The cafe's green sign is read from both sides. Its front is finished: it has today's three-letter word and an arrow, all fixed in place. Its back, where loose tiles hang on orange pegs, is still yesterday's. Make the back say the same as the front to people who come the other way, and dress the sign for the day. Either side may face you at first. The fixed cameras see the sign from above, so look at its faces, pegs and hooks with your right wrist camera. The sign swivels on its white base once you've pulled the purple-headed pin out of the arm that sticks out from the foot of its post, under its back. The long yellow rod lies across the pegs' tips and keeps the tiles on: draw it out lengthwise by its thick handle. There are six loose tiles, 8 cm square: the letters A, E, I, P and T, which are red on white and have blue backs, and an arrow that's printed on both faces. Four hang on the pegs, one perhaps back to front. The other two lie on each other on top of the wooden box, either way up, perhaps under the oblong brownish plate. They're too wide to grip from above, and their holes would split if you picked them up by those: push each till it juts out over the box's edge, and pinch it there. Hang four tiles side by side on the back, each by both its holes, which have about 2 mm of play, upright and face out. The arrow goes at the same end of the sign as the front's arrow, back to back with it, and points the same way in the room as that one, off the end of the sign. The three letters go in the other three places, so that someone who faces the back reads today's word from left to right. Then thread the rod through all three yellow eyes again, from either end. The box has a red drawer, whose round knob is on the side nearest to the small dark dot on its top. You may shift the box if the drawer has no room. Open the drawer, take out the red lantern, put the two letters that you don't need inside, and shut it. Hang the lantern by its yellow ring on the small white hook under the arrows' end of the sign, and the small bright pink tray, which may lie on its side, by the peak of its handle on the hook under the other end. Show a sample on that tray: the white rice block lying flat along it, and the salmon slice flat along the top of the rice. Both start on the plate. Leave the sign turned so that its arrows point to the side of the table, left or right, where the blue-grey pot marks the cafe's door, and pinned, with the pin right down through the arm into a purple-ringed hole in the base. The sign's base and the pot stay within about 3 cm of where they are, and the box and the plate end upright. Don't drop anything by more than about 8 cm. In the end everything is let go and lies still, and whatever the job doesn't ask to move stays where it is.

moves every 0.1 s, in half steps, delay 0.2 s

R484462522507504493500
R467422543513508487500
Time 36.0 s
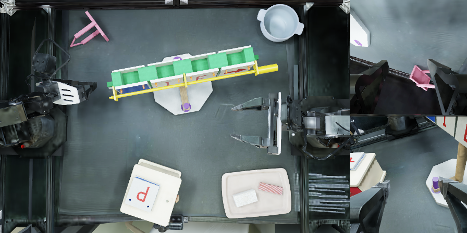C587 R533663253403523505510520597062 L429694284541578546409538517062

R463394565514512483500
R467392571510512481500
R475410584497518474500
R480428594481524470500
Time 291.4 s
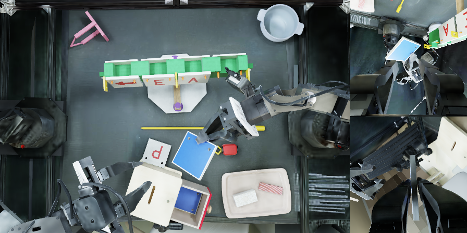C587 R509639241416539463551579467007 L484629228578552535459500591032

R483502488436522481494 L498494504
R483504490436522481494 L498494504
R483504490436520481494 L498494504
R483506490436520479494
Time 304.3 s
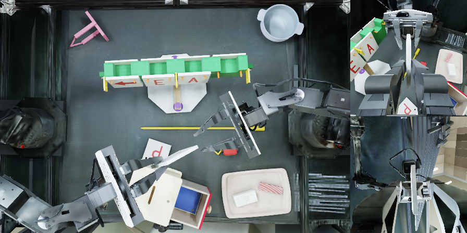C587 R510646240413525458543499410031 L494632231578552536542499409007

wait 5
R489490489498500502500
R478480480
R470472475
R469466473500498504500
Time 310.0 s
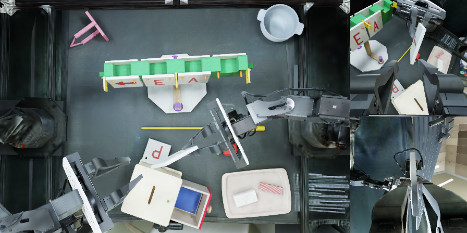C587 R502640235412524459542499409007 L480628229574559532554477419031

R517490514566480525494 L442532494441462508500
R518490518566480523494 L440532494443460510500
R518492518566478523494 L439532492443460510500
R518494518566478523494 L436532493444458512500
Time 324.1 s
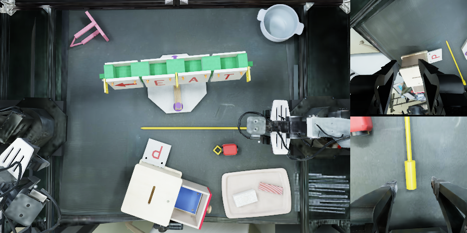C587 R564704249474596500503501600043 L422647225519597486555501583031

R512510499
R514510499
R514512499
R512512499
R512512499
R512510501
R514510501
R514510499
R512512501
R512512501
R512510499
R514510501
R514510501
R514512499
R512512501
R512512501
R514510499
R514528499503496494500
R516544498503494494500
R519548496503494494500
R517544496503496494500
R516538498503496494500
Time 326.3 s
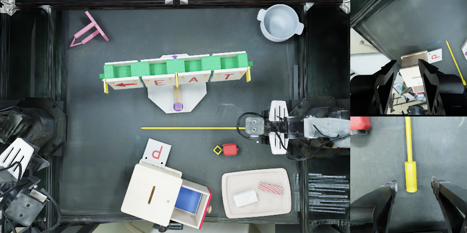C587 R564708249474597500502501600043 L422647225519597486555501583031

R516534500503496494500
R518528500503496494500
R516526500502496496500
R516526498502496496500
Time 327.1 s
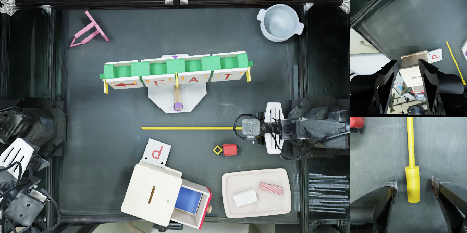C587 R564715249475597501502500600043 L422647225519597486555501583031

R518512500501496494500
R518510502
R516508502
R516508504
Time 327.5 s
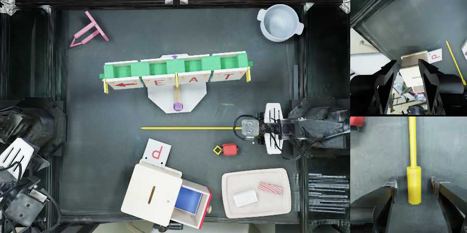C587 R564716248475597500501500600043 L422647225519597486555501583031

R516510502
R514508503
R514508503
R514508503
R514508501
R514508501
R514508501
R514508501
R514508501
R514508501
R510506501
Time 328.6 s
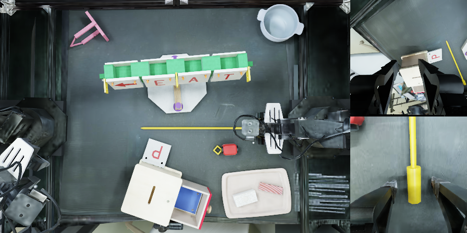C587 R565716248476597500500500600043 L422647225519597486555501583031

R506504501
hold
hold
hold
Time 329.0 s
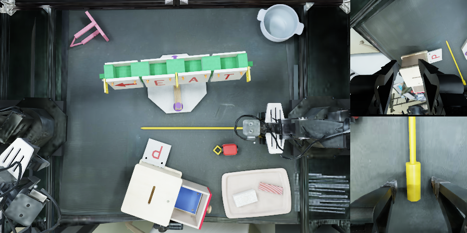C587 R566717248477597500500500600043 L422647225519597486555501583031

R502500500502500500460
R500500500502500500460
R500502498500500500471
R502502498500500500484
R500500498500500500484
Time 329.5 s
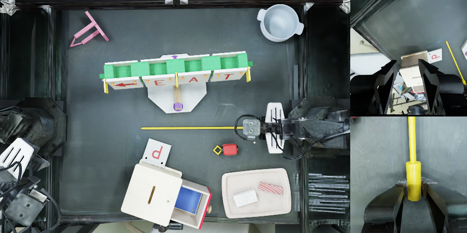C587 R566717249477597501500499600016 L422647225519597486555501583031

R500500498500498500484
hold
hold
hold
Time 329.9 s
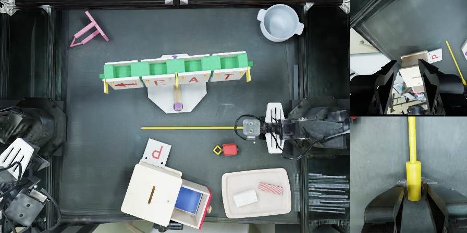C587 R566717249477597501500499600016 L422647225519597486555501583031

hold
R500476498
R502452498
R498436502
R491432505498500502490
R495440528496496498490
R497448546493496493490
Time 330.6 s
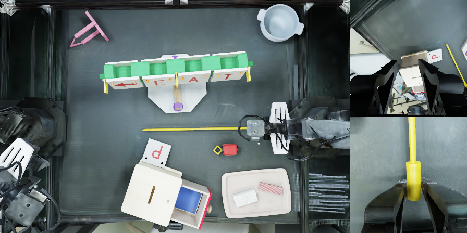C587 R568711249479598501498499600016 L422647225519597486555501583032

R502454557489496491490
R506456557487496493490
R510456555484494496490
R514456556482494498490
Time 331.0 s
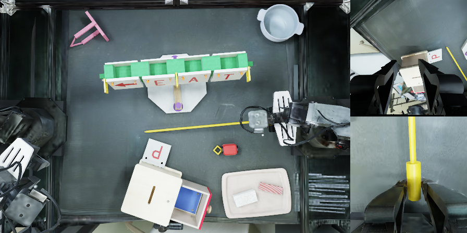C587 R570703256485599495491504600016 L422647225519597486555501583032

R524456559482494498490
R532458558480496498490
R542460557480496498490
R553460556478496498490
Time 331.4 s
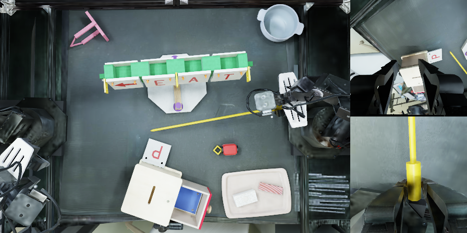C587 R575697265489598484484514598016 L422647225519597486555501583032

R569462551474496495490
R579464548473498493490
R594464542473504489490
R605464535471508485490
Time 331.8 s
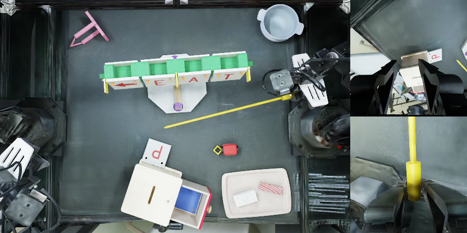C587 R586692273493595469480529594016 L422647225519597486555501583032

R614464528472514479490
R616462524474518477490
R616458522479522474490
R617454518481524474490
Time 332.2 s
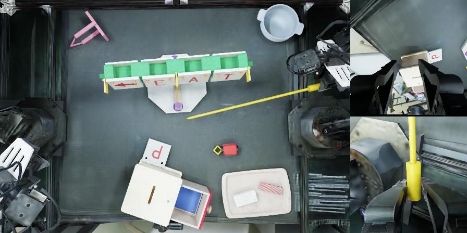C587 R605687278500588453489547588016 L422647225519597486555501583032

R613448518484522478490
R613442520488520481490
R608434521493516493490
R604428523496510504490
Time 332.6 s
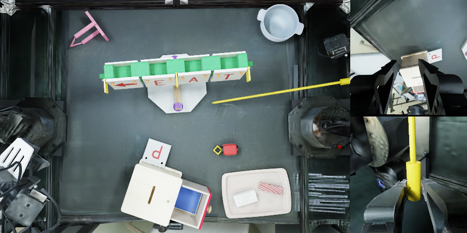C587 R625680281506581442507557582016 L422647225519597486555501583032

R596424522502502520490
R588422519507494531490
R579424514512488535490
R569428509514484538490
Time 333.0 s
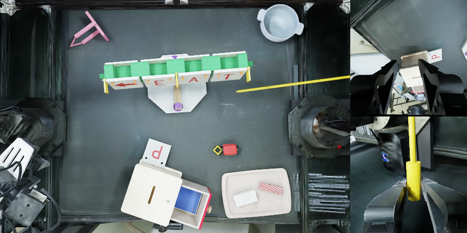C587 R642669285499580440505560580016 L422647225519597486555501583032

R544444505513492528490
R524460500510500519490
R504474500507508509490
R494482499504512504490
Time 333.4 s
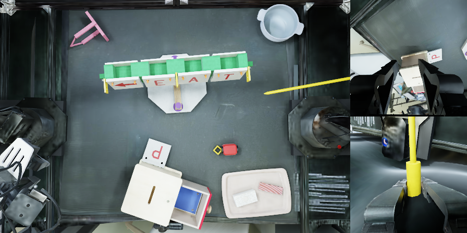C587 R652659287486583445487553584016 L422647225519597486555501583032

R488486499504516500490
R488488499502518500490
R492488497502512500490
R496488498502508500490
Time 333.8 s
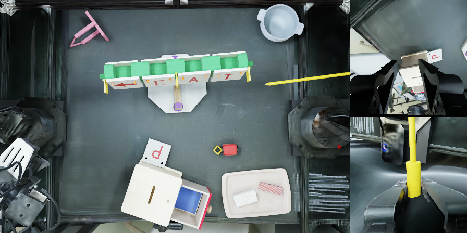C587 R651658287481583447489551585016 L422647225519597486555501583032

R498488496
R500488496
R500488496
R500488496
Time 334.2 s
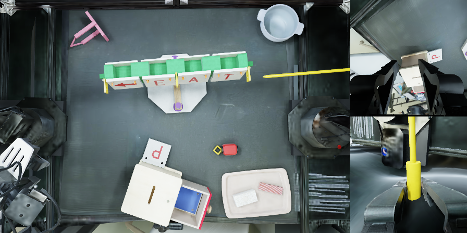C587 R650658287478583448493551586016 L422647225519597486555501583032

R500488496
R500488496
R500488498
R500492500
R500496502
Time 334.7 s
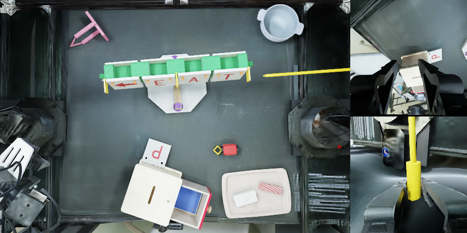C587 R650657287478583449493551586016 L422647225519597486555501583032

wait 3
R492498499
R486498499502498498490
R482498498
R480502498
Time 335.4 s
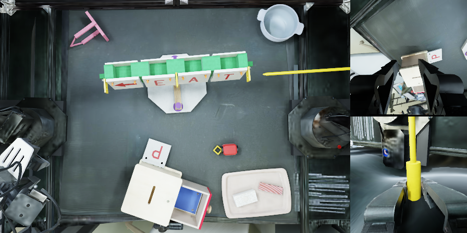C587 R650656287478584450495550586016 L422647225519597486555501583032

R478504498
R476506498498498500490
R480506498
R486506499
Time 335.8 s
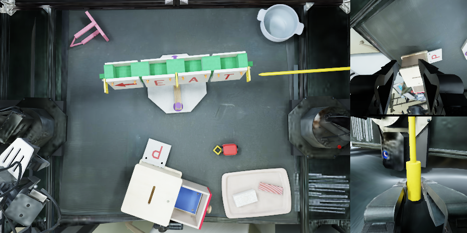C587 R648656287479584451495549587016 L422647225519597486555501583032

R492506497
R494506497
R494506497
R494506497
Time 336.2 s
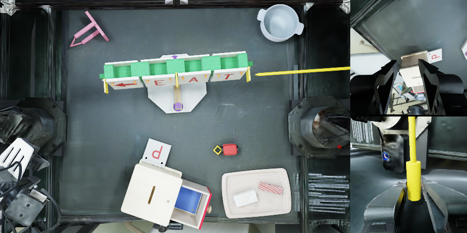C587 R646656287479585451496549587016 L422647225519597486555501583032

R496504498
R496504498
R496504500
R496504500
R496504500
R496504498
R496504498
R498504498
R498502500
hold
R492502499
R486502499
R488502499
R486502499
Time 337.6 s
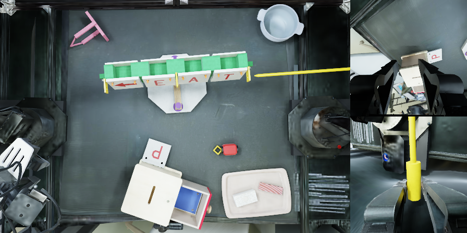C587 R645656287479584450495550587016 L422647225519597486555501583032

R484502498
R486502499
R486502499
R484502498
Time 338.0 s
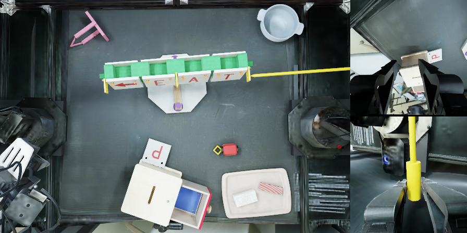C587 R643656287479584450495550587016 L422647225519597486555501583032

R486502499
R486502499
R484502496
R486502497
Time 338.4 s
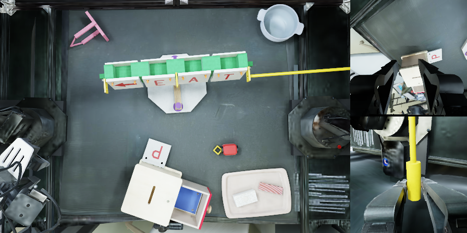C587 R641656287480584450495550587016 L422647225519597486555501583032

R492502499
R496504500
R498504500
hold
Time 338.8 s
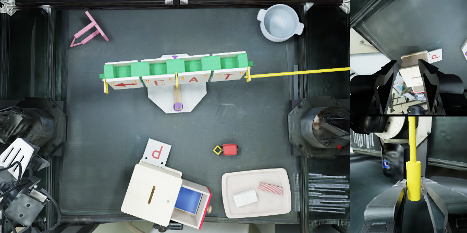C587 R639656287480584450494550587016 L422647225519597486555501583032

R474502497
R448502495
R432502495
R430502493
R428502493
R428502493
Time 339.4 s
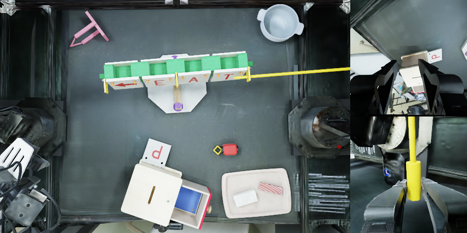C587 R631657286480584450495550587016 L422647225519597486555501583032

R430502495
R430502495
R454502497
R458502498498498502490
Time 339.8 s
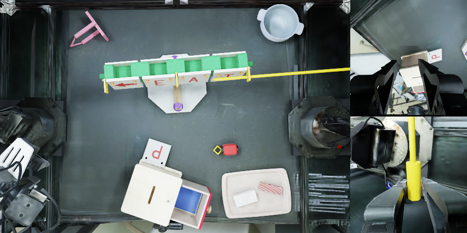C587 R619657285480584450495550586016 L422647225519597486555501583032

R458502498
R456502497
R472502497
R476502498
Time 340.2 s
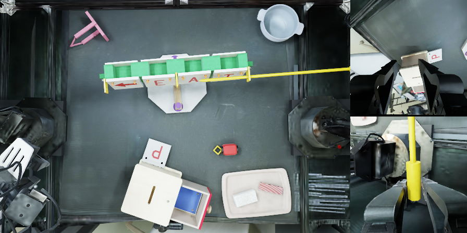C587 R611656284480584450495551586016 L422647225519597486555501583032

R478502500
R476502500
R478502500
R480502498
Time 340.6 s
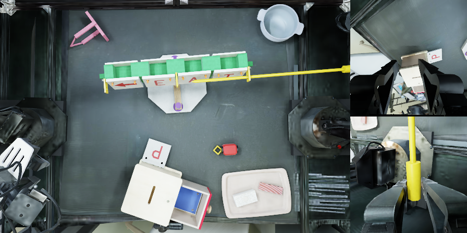C587 R607656284480584449495551586016 L422647225519597486555501583032

R480502498
R480502500
R484502500
R492502501
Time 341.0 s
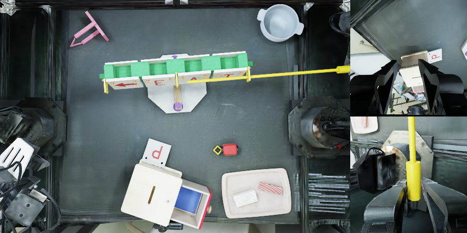C587 R603656284480584450495551586016 L422647225519597486555501583032

R496502500
hold
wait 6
R494502501
R488500501
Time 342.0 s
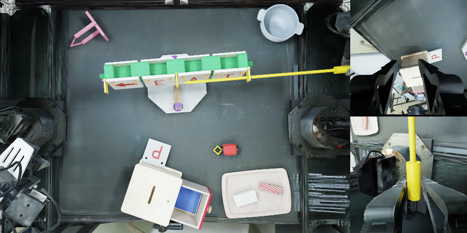C587 R602657284480584449495551586016 L422647225519597486555501583032

R488500499
R488500501
R486500501
R488500501
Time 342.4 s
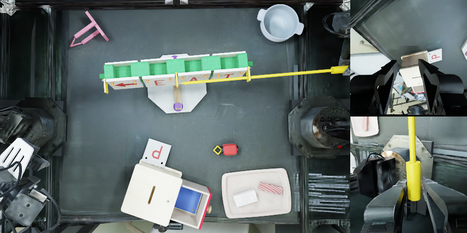C587 R600657283480584449494551586016 L422647225519597486555501583032

R488498501
R486498501500498500490
R488498501
R488498501
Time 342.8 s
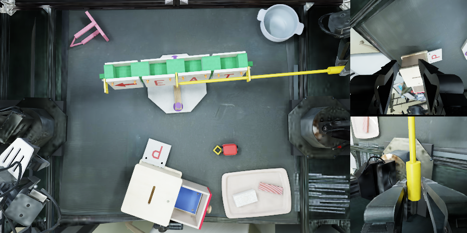C587 R598657283480584449494551586016 L422647225519597486555501583032

R486498503
R488498503
R492498503
R498496504
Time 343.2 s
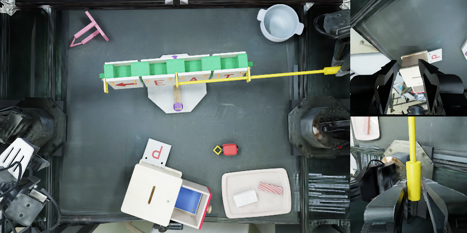C587 R596657283480584449494551586016 L422647225519597486555501583032

R498496504
R498496504
R500496504
R500496504
R500496504
R500496504
R500496504
R500496504
R500496504
R500496504
R500496504
R500496504
R500496502
R500496502
hold
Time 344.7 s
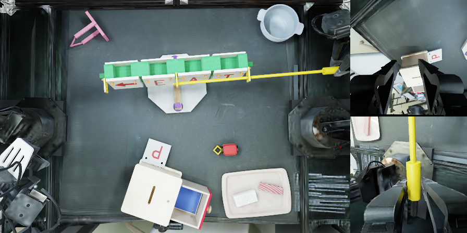C587 R595657283480583448494551586016 L422647225519597486555501583032

hold
R474498499
R450498499
R434500497
R430500497
R428500497
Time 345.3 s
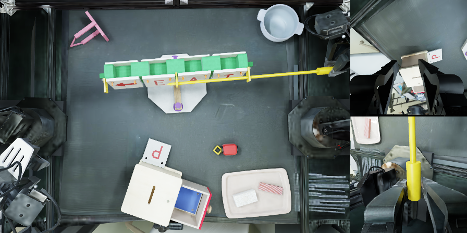C587 R590657283481584449494551586016 L422647225519597486555501583032

R428498497
R428498497
R430498497
R454498499
